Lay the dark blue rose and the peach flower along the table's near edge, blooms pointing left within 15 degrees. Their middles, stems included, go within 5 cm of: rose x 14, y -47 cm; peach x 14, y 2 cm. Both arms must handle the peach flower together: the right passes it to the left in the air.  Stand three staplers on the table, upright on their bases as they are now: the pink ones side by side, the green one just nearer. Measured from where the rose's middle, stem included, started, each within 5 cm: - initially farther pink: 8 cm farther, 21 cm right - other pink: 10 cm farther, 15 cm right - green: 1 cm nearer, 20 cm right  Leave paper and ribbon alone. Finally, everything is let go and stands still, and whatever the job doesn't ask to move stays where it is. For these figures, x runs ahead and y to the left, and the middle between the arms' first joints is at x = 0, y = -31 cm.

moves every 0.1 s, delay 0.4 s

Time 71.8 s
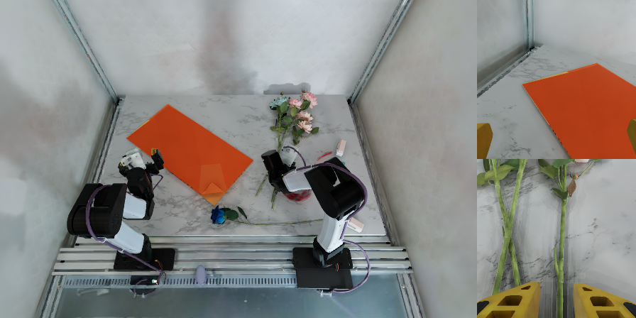C559 R551732388532560574592499461023 L407710383469516594594487533093

R503515499496499499500
R503512499496500499500
R502507500
R501502500
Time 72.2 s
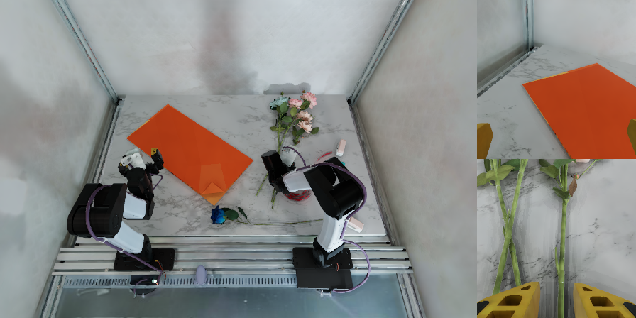C559 R551732388532559574592499461023 L407710383469516594594487533093

R501502500
R501502500
hold
hold
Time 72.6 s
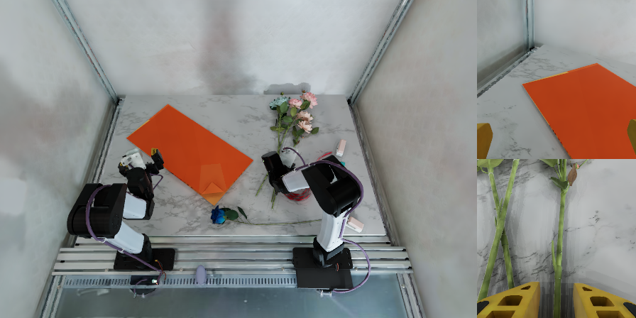C559 R552735388532561572592497462023 L407710383469516594594487533093

hold
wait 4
R500502499
R500504499
R500506499
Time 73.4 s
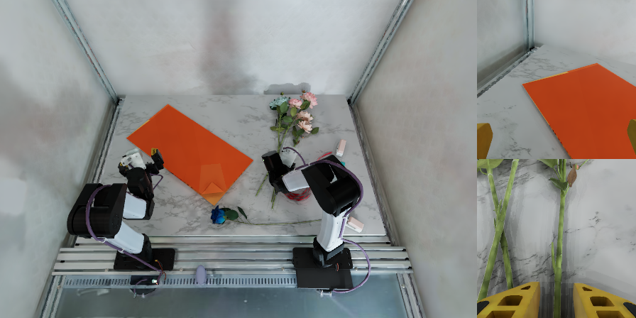C559 R552735388532561572592497461023 L407710383469516594594487533093

R500506498
R500506497
R500505497499499500477
R500505497499499500477
R498505497499499501493
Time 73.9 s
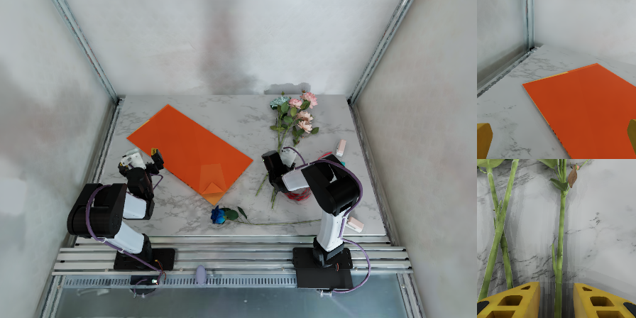C559 R552735389532561572592497461023 L407710383469516594594487533093

R498504497
R498504497
R498504497
R499499496
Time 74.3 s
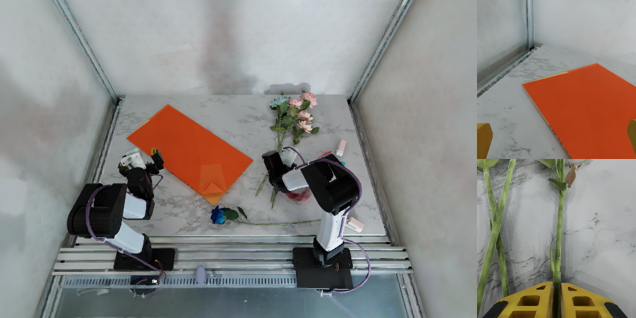C559 R552736389533561572592496461005 L407710383469516594594487533093

R501495496
R506488494499503501496
R511481492499506501496
R513466488500508501496
R515454485501509500496
R511439484502508500496
R506428486504507500496
R502426491506506499496
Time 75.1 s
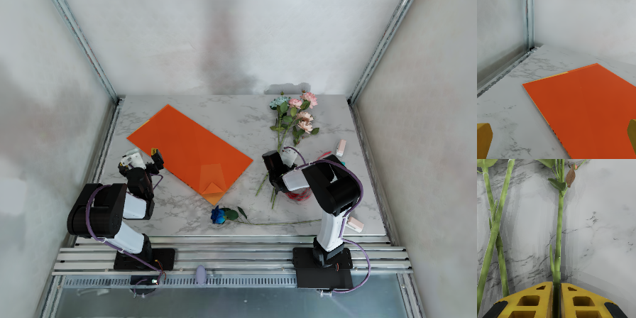C559 R553735388533562571592497460005 L407710383469516594594487533093

R500431492506504498496
R503451493505504497496
R506465495505505497496
R507472498506505497496
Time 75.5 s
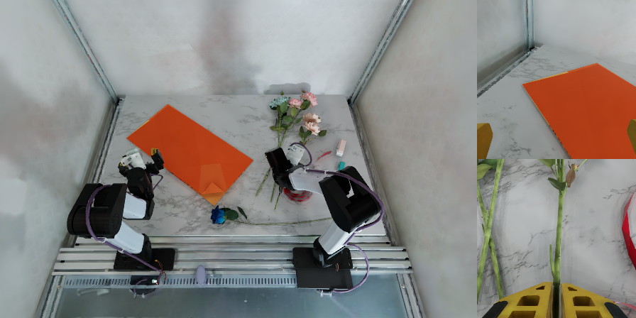C559 R555723382535566566590496456005 L407710383469516594594487533093

R504471502508504498496
R503469505510504498496
R502468507511504499496
R502470507510503499496
